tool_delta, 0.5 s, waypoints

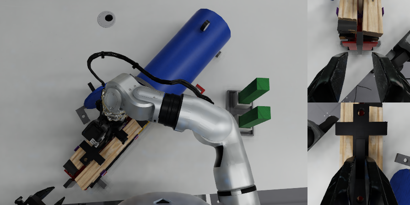R -118 671 71, -34 85 -41, -75 2 66, 10. L -232 697 -63, 47 69 55, 76 0 -65, 32. Camera 839, 0 97 23, 100 0 0

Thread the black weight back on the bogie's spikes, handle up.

R498501508498497498490 L500500500500500500501
